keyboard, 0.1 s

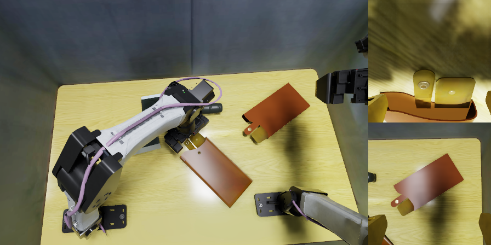R 353 399 202, -3 89 45, 100 -1 8, 88. L 16 664 144, 12 98 -17, 70 4 72, 91. Camera 697, 0 96 28, 100 0 0

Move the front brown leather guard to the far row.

L> d1 f3 s1
